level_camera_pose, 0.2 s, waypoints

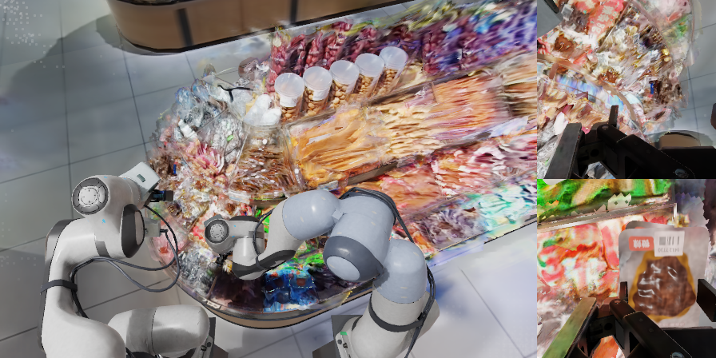R -144 1168 421, -2 98 20, -28 19 -94, 66. L -336 822 457, -2 87 49, -100 -1 -2, 88. Camera 2120, 1 85 53, 100 -1 0
R464792355498598520472519406066 L416706364498587549400499498088

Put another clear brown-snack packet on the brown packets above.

R465777355498598520471519406066
